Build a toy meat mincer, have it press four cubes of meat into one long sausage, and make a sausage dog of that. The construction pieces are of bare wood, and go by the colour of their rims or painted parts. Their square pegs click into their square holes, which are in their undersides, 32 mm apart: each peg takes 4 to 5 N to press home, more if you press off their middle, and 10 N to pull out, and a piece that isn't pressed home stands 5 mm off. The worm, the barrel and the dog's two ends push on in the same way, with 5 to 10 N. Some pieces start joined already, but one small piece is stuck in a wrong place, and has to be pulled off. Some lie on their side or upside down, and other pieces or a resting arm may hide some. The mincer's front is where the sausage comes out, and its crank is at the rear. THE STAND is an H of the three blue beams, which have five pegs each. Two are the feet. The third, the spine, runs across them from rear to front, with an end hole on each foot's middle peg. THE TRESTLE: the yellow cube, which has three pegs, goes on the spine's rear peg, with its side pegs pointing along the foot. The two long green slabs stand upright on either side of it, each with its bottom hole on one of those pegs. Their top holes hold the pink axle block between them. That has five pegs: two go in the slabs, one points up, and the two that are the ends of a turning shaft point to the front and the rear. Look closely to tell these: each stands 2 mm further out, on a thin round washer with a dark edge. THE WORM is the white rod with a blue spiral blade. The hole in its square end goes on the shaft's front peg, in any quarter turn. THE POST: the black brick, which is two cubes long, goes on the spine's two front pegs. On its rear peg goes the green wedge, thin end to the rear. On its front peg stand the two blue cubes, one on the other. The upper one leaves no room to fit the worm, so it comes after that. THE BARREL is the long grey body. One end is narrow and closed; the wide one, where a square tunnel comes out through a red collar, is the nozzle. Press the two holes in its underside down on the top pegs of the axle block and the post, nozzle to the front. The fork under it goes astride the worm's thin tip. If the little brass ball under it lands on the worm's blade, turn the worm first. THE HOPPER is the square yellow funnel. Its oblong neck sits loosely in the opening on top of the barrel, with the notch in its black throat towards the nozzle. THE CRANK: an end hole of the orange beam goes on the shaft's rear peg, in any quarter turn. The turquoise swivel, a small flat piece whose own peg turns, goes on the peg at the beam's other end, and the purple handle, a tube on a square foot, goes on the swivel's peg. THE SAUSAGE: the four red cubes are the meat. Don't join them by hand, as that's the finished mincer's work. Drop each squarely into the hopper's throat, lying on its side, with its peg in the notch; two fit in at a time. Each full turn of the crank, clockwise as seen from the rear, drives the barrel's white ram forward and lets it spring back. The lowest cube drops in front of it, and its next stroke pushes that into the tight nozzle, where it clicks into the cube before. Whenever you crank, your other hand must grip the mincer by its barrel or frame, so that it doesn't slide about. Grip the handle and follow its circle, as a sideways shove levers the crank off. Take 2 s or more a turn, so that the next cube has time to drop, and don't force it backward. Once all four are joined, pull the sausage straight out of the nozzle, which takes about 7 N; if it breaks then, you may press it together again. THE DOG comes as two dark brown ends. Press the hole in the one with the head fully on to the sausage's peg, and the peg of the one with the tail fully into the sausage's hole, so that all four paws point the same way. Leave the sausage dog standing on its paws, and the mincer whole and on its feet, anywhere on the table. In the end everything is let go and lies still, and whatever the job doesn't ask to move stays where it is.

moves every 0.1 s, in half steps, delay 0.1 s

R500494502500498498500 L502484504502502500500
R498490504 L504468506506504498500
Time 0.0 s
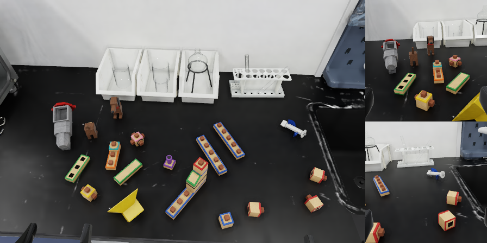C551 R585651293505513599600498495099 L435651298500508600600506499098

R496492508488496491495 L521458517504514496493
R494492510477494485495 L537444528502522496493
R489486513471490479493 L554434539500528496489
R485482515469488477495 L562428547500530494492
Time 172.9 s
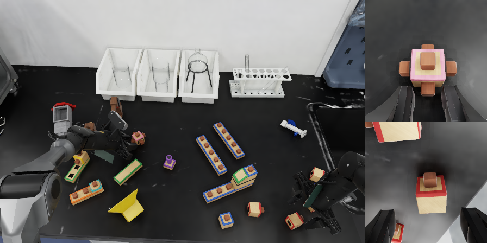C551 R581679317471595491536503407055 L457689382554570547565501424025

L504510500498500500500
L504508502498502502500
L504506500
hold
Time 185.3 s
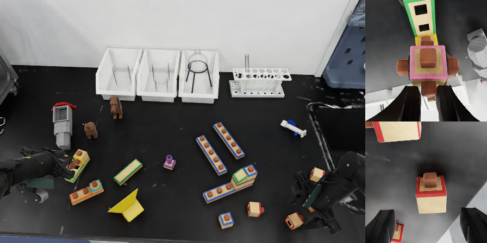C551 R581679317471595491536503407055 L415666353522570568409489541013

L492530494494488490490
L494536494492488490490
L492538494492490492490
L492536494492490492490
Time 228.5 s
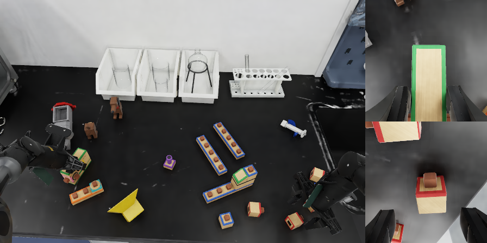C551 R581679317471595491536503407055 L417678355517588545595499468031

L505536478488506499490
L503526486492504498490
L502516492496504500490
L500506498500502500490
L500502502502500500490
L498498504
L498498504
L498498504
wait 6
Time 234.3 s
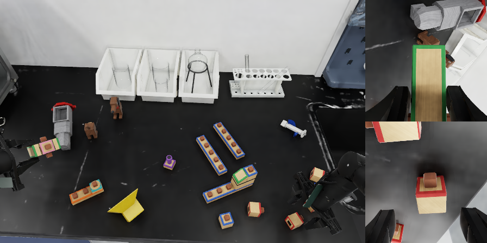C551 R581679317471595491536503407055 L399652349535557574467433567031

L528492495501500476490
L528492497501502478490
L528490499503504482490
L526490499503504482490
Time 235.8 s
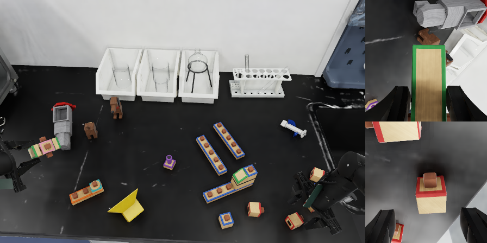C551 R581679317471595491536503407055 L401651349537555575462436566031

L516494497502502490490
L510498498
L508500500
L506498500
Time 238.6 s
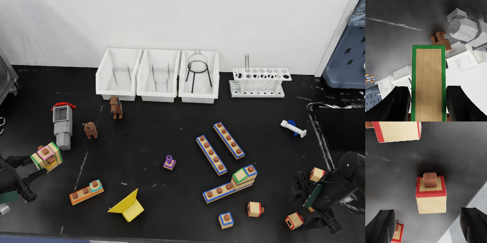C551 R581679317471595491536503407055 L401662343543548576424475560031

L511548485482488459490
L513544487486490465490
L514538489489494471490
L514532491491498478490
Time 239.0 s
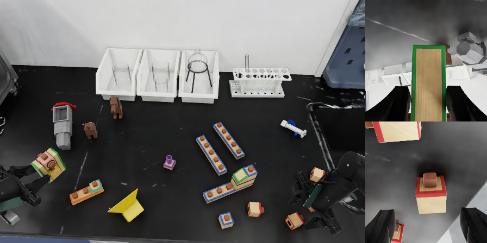C551 R581679317471595491536503407055 L401669342545547576416493554031

L514526493493502482490
L514524493495502486490
L514522493497502488490
L516518493498504490490
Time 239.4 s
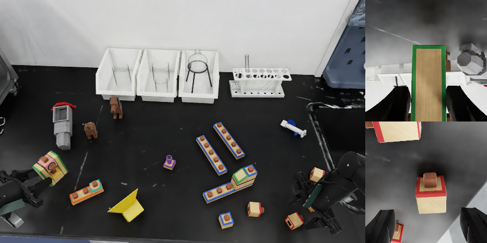C551 R581679317471595491536503407055 L401673342545546576414498552031

L514518493498506492490
L514518493498506494490
L514514493498506494490
L514510493500506494490
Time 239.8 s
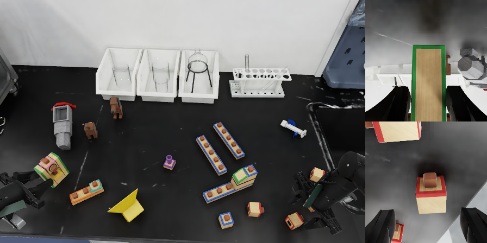C551 R581679317471595491536503407055 L401674342545546576414499551031

L516508493500506494490
L516506493500506494490
L516506491498506494490
L516506491498506494490
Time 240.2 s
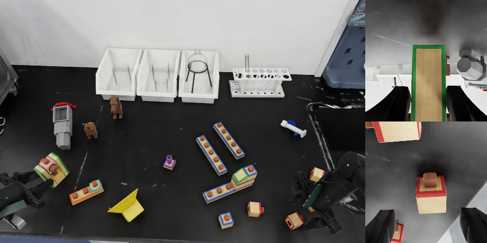C551 R581679317471595491536503407055 L401675342545546577414499551031

L516506493498506494490
L516506493498506494490
L516506491500506494490
L516506491500506494490
L516504493500506494490
L516504493498508494490
L516504493498508494490
L514508493498506494490
L514510493498506494490
L512516493496506496490
L512520493496506496490
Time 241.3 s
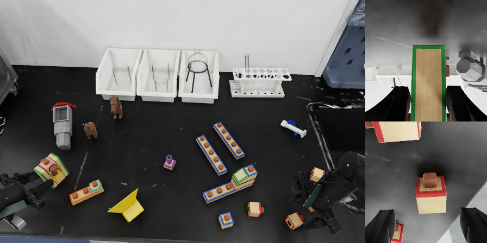C551 R581679317471595491536503407055 L401675342545546577414499551031

L512520493496506496490
L514520493496506496490
L514520493498506496490
L516518493498508496490
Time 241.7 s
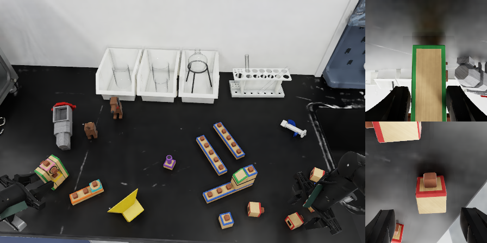C551 R581679317471595491536503407055 L400678342543548576413499550031

L518514493498508496490
L518510493498508496490
L518508493498508496490
L520506493500508494490
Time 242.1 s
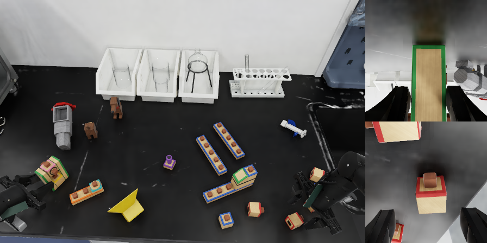C551 R581679317471595491536503407055 L399679342543549576413499550031

L520506493500508494490
L520506493500508494490
L520506493498508494490
L520504493498508494490
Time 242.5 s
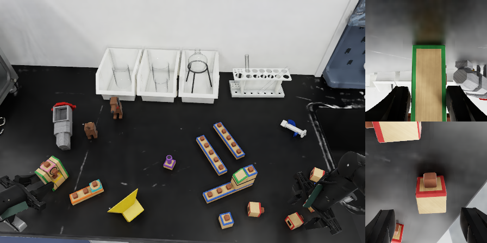C551 R581679317471595491536503407055 L399679342543548576413499550031

L520506493498508494490
L520506493498508494490
L520504493498508494490
L520504493498508494490
L520506493498508494490
L520506493498508494490
L520504493500508494526
L520504495500508494526
L520504495500508494520
L520502497502508494500
L520502495502508496500
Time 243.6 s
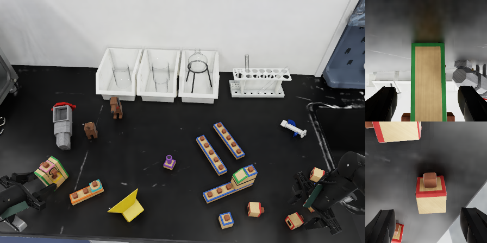C551 R581679317471595491536503407055 L399679342543548577413499549055

L518500493502510496500
L511494481502510496500
L505486470502510494500
L494476466502512500500
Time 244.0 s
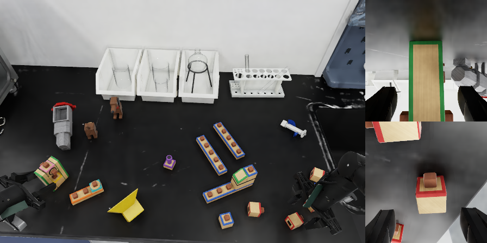C551 R581679317471595491536503407055 L398678341542547578413498549055

L486466465504514506500
L477460483507520518500
L472456501509524526500
L469458518512526533500
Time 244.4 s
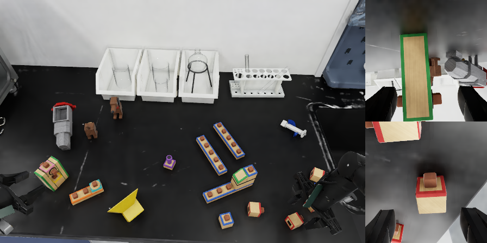C551 R581679317471595491536503407055 L392673339542548577416488553055

L469460523512526537500
L471464529512528541500
L473468531510530544500
L478474533506530544500
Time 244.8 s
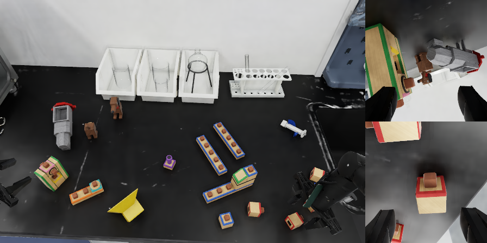C551 R581679317471595491536503407055 L384665344538551577427465559055

L479480531504530544500
L481484531502528544500
L481486531502528544500
L484488533502528544500
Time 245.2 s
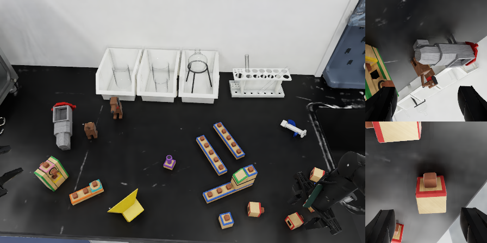C551 R581679317471595491536503407055 L380661350536557573446448567055

L486490535502528546500
L490492535500528546500
L492492532500528548500
L494492532498528548500
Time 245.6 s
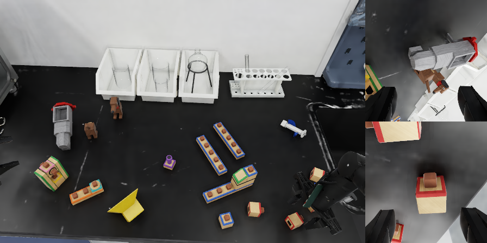C551 R581679317471595491536503407055 L379659355534564569470438573055

L494492532498528548500
L498494532498528548500
L502494532498528548500
L506496532498530548500
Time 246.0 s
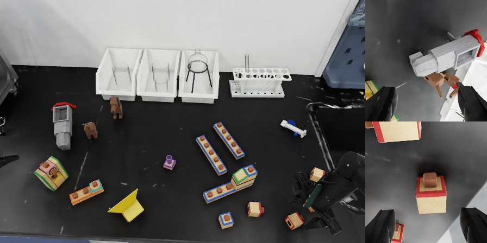C551 R581679317471595491536503407055 L381658360531572562497435576055

L508494532498530550500
L509494530498530550505
L509494530500530550505
L511492529500530550500
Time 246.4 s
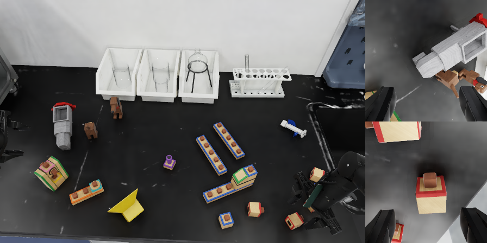C551 R581679317471595491536503407055 L386659364527579555524439576059

L511492529500530550500
L509488528502528548500
L505488526502524546500
L499486524504520542500
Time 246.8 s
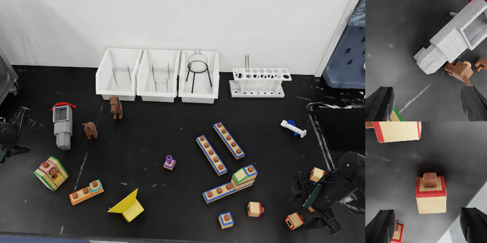C551 R581679317471595491536503407055 L392660366523585548548448571059

L489484521506512532500
L485482519507510530500
L485480519509508530500
L489480521508510532500
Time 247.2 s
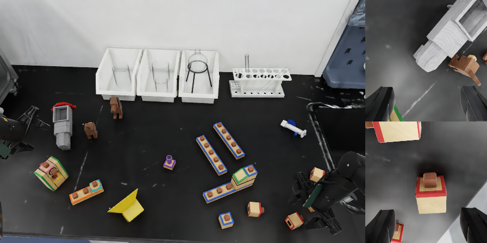C551 R581679317471595491536503407055 L394660367520587545557453567059

L491478522510512534500
L489476525510512534500
L481474523511508529500
L475472521513502523500
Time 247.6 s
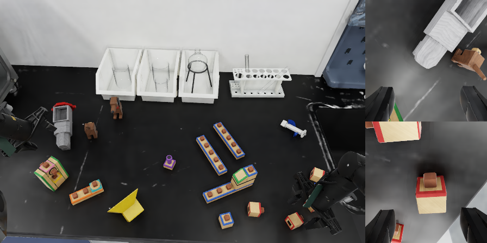C551 R581679317471595491536503407055 L397661367517589542565458563059

L471472519513500521500
L471472519513500521500
L471472519513498519500
L471474519513498519500
L471474517513498519500
L471474517513498519500
L473474519513498519500
L471474517513498519500
L471474517513498519500
L471474517513498519500
L471474517513498519500
L500500500500500500500
L500500500500500500500
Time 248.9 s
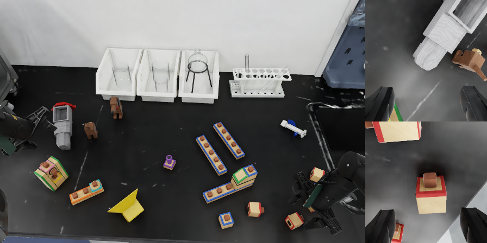C551 R581679317471595491536503407055 L396661368515589542566459563059

hold
L496498504
L496498504
L496498504
L488494505502498506500
L476486503503496516500
L470482503505496520500
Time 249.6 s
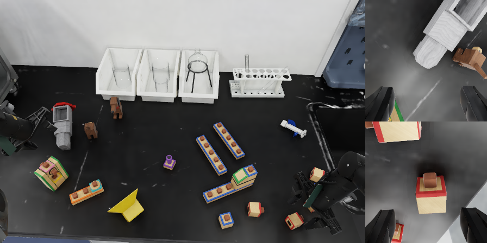C551 R581679317471595491536503407055 L397661367516590541567460563059

L474484505505496516500
L482482507507496512500
L486484509506496508500
L488484509506498508500
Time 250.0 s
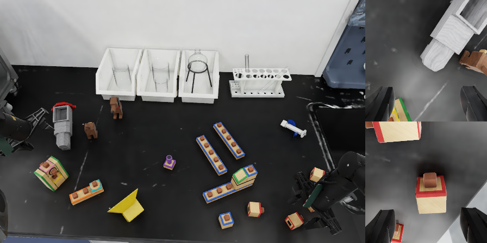C551 R581679317471595491536503407055 L395661366512591541568463563059

L488484509506498508500
L488484509506498508500
L488484509506498508500
L488486509506498508500
L490486508506498506500
L494490506504498504500
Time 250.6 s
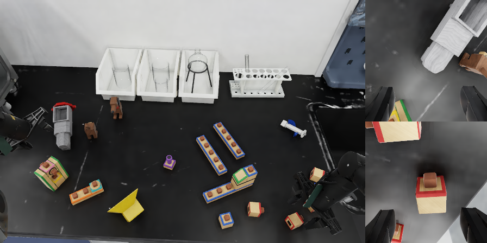C551 R581679317471595491536503407055 L394660367510590542569463563059

L496494506
L496494506
L496494504
L496494504
L496496504
L496496504
L496496504
L496496504
L496496504
L496496504
L496496502
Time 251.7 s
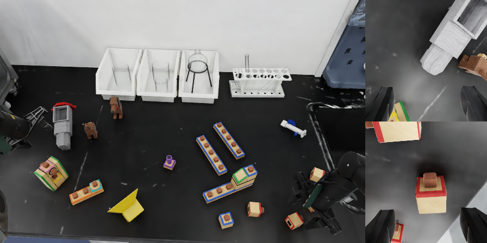C551 R581679317471595491536503407055 L393659367509590543569463563059

L498496502
L498496502
L498496502
L498496502
L496496502
L498498502
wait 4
L504492508502502502500
L511486514504504504500
L536466532509514512500
L556450547513520515500
L570450549515524517500
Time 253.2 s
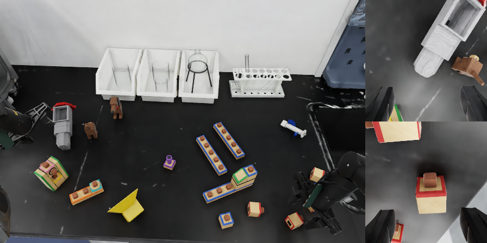C551 R581679317471595491536503407055 L398655372507588546574464557059

L574458543513524515500
L570466539511524514500
L549472530509518512500
L553480526507520512500
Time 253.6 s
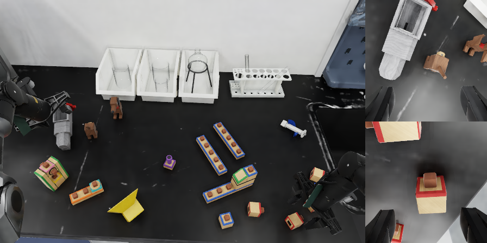C551 R581679317471595491536503407055 L411648378508585552583466545059

L563492521505522512500
L575494522503524514500
L561498519503520512500
L561502515503520512500
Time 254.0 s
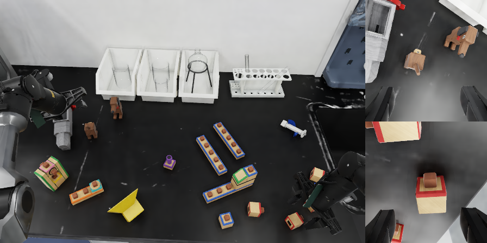C551 R581679317471595491536503407055 L422645381509584553589469534059

L564510509499522512500
L576512508499524514500
L561512509499520512500
L562516505498520510500
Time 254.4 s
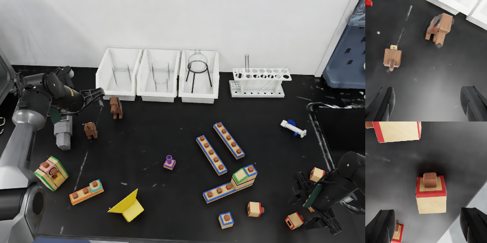C551 R581679317471595491536503407055 L435645382511585552594474523059

L564520501499522512500
L574522498497524514500
L560524499497520512500
L560526493497520512500
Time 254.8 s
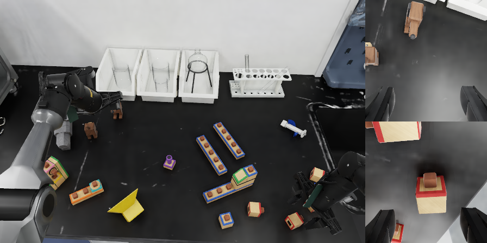C551 R581679317471595491536503407055 L447646381513585550597478512059

L562530489497522512500
L571534487495524514500
L558528491497520512500
L555530487497518512500
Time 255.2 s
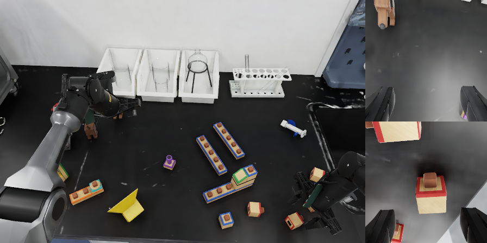C551 R581679317471595491536503407055 L459648378515587547598482501059

L557538481495520514500
L563546475493522514500
L551538482495520512500
L547542478493520514500
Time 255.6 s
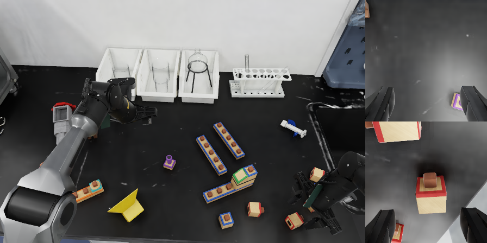C551 R581679317471595491536503407055 L470652374516589543599487490059

L547550474491520516500
L550560466489522519500
L539556470491518514500
L534560466489518517500
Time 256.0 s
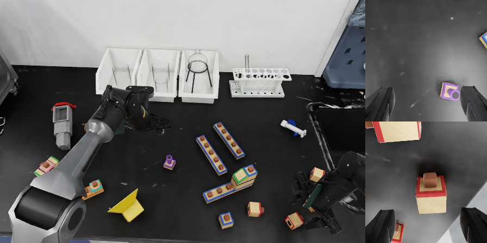C551 R581679317471595491536503407055 L479657368516591537598491480059

L532564464489518517500
L532566464487518519500
L526564467489518517500
L517560473489514515500
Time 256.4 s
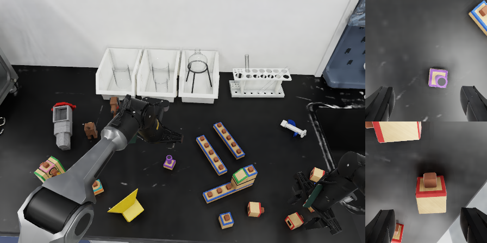C551 R581679317471595491536503407055 L486664362514594531596495471059

L507556480491512514500
L503550486493510512500
L499546488495508512500
L498542490494506510500
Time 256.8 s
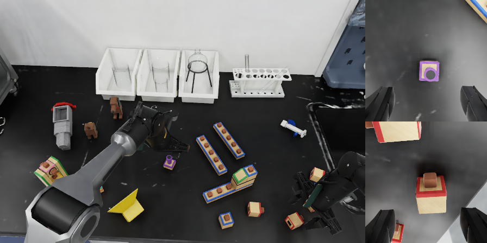C551 R581679317471595491536503407055 L489669359513595528594497467059

L496540490494506510500
L494538492494506510500
L492534494494504510500
L490534496494504510500
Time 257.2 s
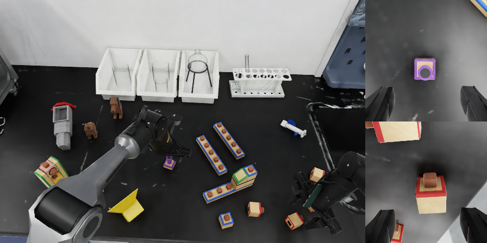C551 R581679317471595491536503407055 L490671358512596526594498465059

L490536496494504510500
L490532496496504508500
L488528497496504508500
L488526499496502508500
